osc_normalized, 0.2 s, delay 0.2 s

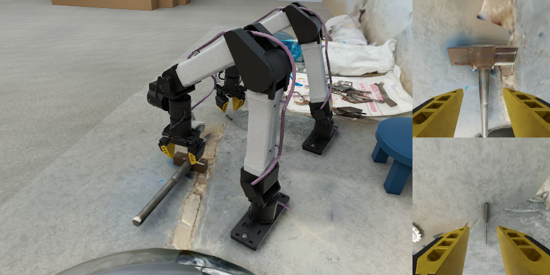R 345 -166 49, 2 3 -100, -45 -89 -4, 45. L 270 210 70, 1 0 -100, -98 -20 -1, 64. Camera -194 741 583, 49 -69 -54, -81 -58 0

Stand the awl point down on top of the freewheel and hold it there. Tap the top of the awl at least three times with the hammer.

[0.003, 0.000, -0.001, 0.000, 0.000, 0.000, 0.04, 0.000, 0.000, 0.000, -0.002, 0.003, -0.001, -0.33]
